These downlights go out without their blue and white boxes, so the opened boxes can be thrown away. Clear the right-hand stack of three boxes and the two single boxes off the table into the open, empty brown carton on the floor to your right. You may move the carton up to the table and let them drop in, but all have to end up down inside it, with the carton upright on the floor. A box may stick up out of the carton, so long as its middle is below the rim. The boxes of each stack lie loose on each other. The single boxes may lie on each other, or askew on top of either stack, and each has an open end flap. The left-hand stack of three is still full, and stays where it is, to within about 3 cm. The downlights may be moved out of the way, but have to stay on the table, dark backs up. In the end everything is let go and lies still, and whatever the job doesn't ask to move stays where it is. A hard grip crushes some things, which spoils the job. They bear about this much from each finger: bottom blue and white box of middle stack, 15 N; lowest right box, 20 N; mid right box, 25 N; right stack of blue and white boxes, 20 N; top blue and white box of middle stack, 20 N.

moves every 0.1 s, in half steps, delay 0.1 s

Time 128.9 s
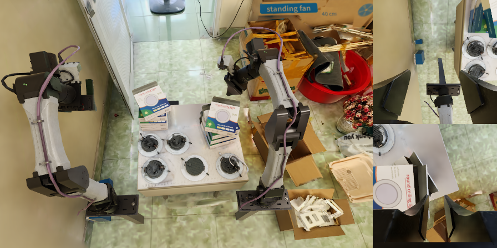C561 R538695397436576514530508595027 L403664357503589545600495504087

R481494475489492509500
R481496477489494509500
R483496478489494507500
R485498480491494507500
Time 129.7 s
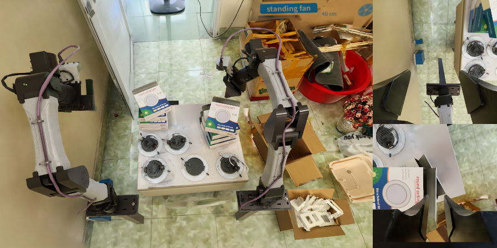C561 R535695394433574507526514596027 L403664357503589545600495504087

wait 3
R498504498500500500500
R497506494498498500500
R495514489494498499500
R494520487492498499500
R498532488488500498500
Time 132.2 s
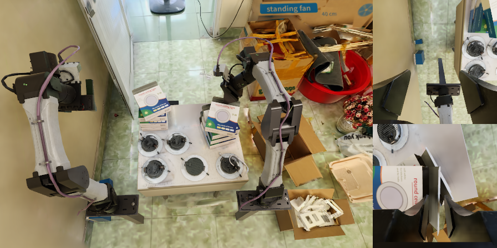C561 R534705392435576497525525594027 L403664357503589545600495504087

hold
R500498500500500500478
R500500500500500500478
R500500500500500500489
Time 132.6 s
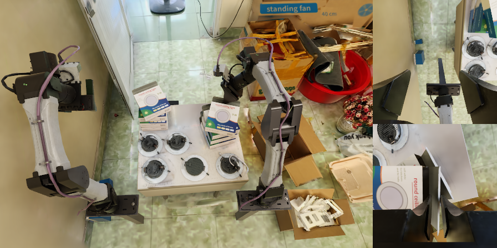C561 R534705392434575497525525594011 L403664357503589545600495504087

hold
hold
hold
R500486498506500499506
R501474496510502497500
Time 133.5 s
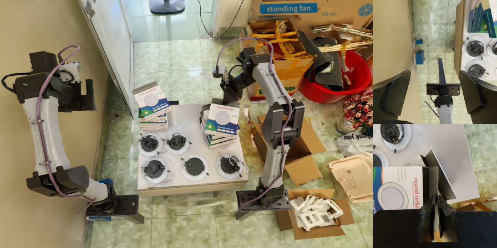C561 R533701388435576500523520595005 L403664357503589545600495504087

R495344461564506488500
R495338447568508487500
R499346435564508488500
R503354436558510490500
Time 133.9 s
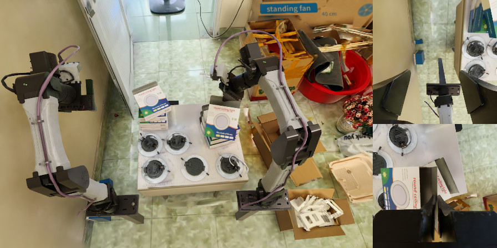C561 R530682378438576516520496598004 L403664357503589545600495504087

R517372452547514492500
R525386465539516493500
R531398480531516494500
R533402482527514496500
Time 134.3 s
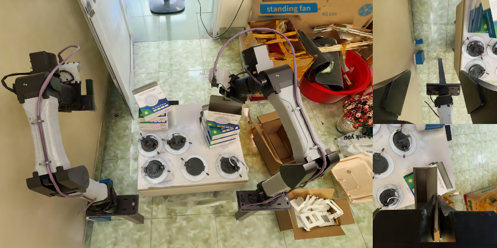C561 R529666368440574530519477595004 L403664357503589545600495504087

R528424486522512499500
R523446491516512498500
R521464497514510498500
R518462500516510500500
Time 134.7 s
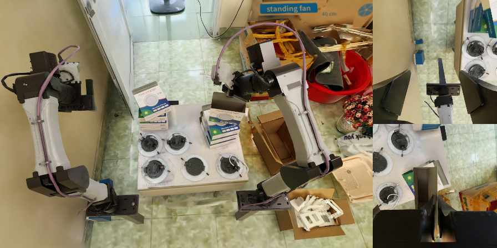C561 R530660365441574533519473594004 L403664357503589545600495504087

R516460504518510500500
R515460506518510502500
R514460504518510502500
R508466503514506504500
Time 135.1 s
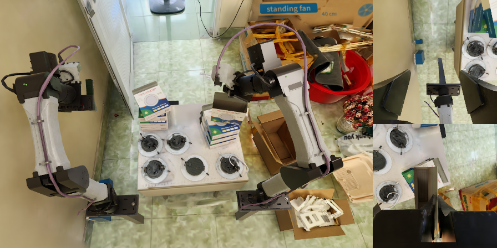C561 R532658365443574536521471593004 L403664357503589545600495504087

R503476506512504504500
R498490512506502503500
R498500512
R497504510
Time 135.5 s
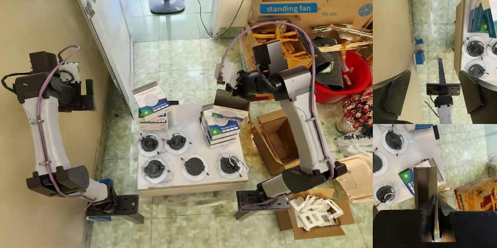C561 R533654365443571541524467591004 L403664357503589545600495504087

R497504508
R499506506
R499506504
R499508504
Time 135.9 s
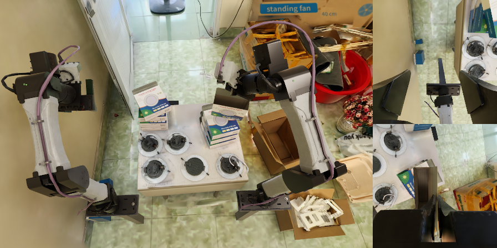C561 R532654365442570542524466591004 L403664357503589545600495504087

R498508502
R498508502
R498508502
R498508502
R498506502
R500506500
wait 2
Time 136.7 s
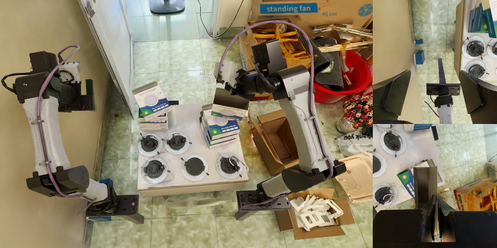C561 R532655366443571541524467591004 L403664357503589545600495504087

hold
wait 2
R516498504500516500500
R533496512500534500500
R554496515500550500500
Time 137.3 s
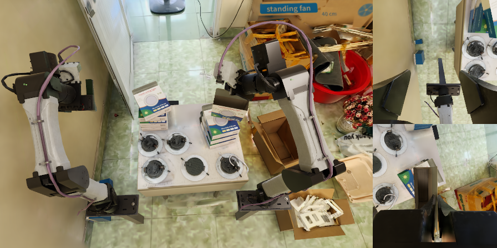C561 R533656366444572542527468591004 L403664357503589545600495504087

R571490516504562501500
R589486514506576503500
R599482513508584503500
R607484516508590503500
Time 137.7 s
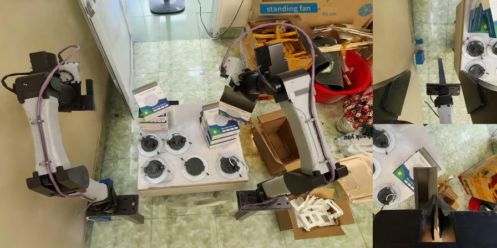C561 R541658368457573553549470582004 L403664357503589545600495504087

R613490517508594503500
R615496518508596503500
R617498516510596501500
R619500514512596502500
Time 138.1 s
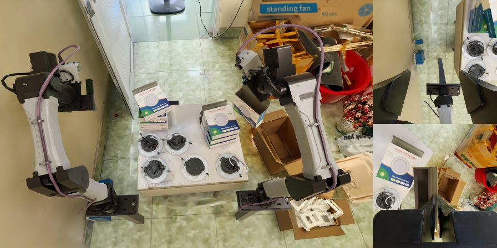C561 R555659371482574565578471555004 L403664357503589545600495504087

R619500512514596502500
R621506512514596502500
R621508514516596502500
R623520517516596500500
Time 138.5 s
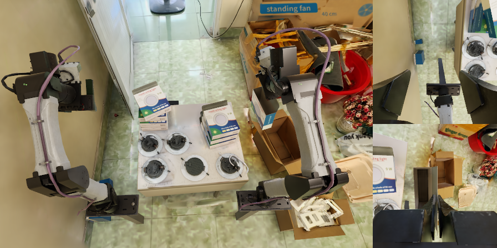C561 R571663373511573567595472516004 L403664357503589545600495504087

R624532521514596500500
R628550525512594500500
R629558528512594500500
R633574528514590498500
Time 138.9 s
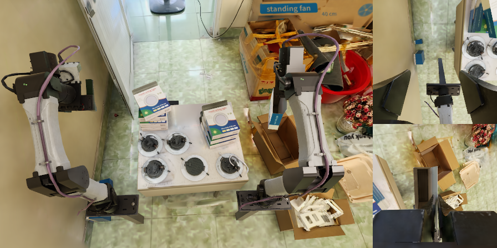C561 R589671376538572558592474472004 L403664357503589545600495504087

R635584528517588496500
R633600528517580494500
R629608530517572494500
R621616528515560492500
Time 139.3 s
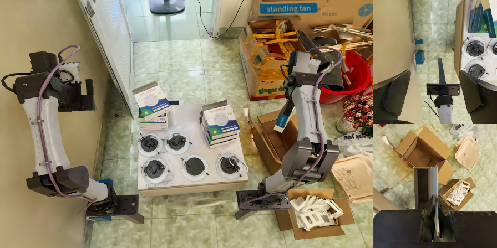C561 R608689379556573539574476437004 L403664357503589545600495504087

R616620526515552492500
R610624523513548490500
R608626521512546489500
R606630518510546489500
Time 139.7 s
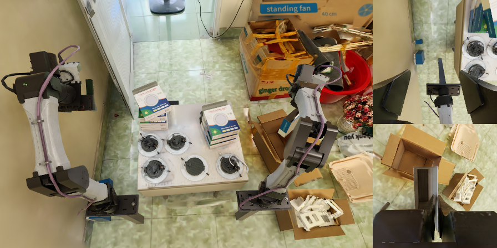C561 R624712382563574524556478421004 L403664357503589545600495504087

R605634514510546489500
R602636510508544489500
R598638507506542489500
R585638512504536488500
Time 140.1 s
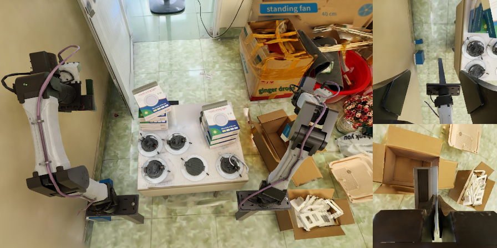C561 R638738383566574512540479411004 L403664357503589545600495504087

R578636523504530488500
R558632530499520490500
R542634530493512491500
R533634527489508492500
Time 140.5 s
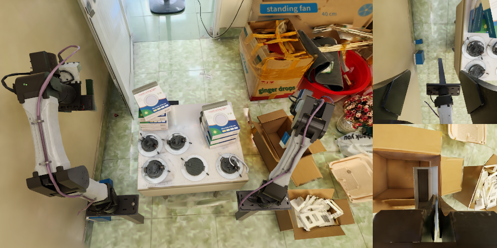C561 R647768386565576502530477408004 L403664357503589545600495504087

R527632524489506494500
R526624518491506491500
R523618511495506489500
R522612499497506490500
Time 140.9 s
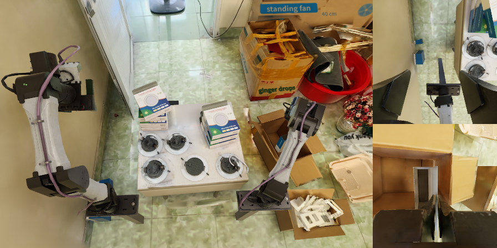C561 R649789390564577500531474408004 L403664357503589545600495504087

R522608489497506490500
R523598477497506490500
R524590469495504489500
R527582461495504489500
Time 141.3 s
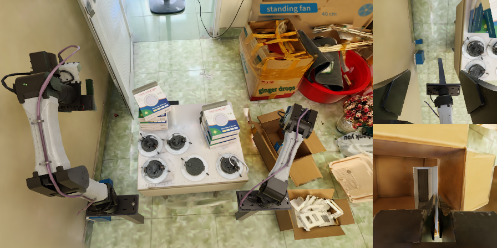C561 R648808389564577500530474408004 L403664357503589545600495504087

R530576458495504491500
R527568461493502491500
R525564465493502493500
R520556468493500493500
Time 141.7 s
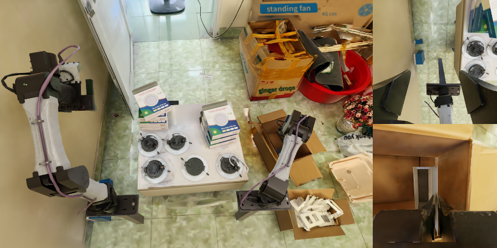C561 R651821383565576499529474408004 L403664357503589545600495504087

R516552470493500495500
R512546467491502495500
R512542469490502497500
R509528475492502497524
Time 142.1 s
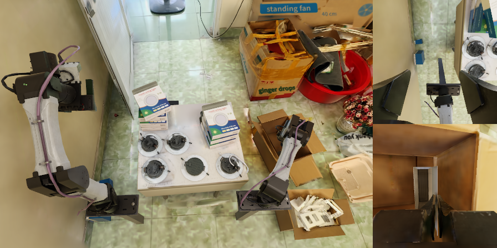C561 R652828380566576498528474408004 L403664357503589545600495504087

R509516481492502497524
R508508485492500497515
R506508487492500497500
R504508484492500497500
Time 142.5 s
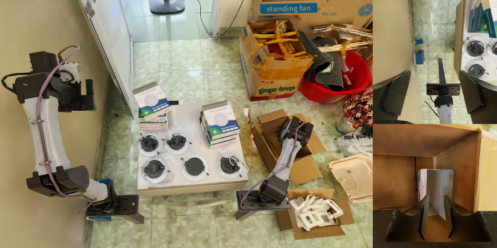C561 R653830379566575498528474408027 L403664357503589545600495504087

R502510482490500497500
R502510482492502499500
R502506482492502499500
R502502484492502497500
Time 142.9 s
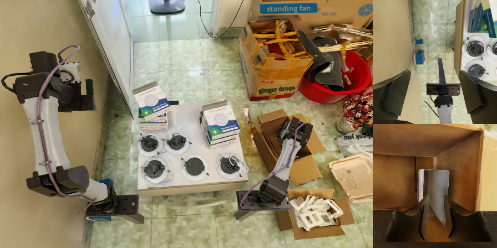C561 R653831379566575498529473408027 L403664357503589545600495504087

R502498488494502497500
R499500492
R497500494
R497502496
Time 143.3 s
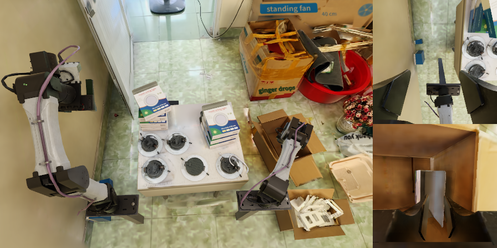C561 R654831378567574497527471408027 L403664357503589545600495504087

R496502497
R496502497
hold
hold
hold
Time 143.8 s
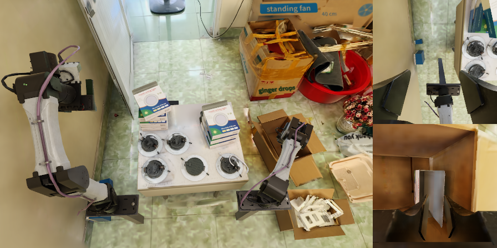C561 R653831377567574496527470408027 L403664357503589545600495504087

R496480501
R495458505
R494420513500496502500
R507376541506492499500
R514322579517476496500
R508292602523458495500
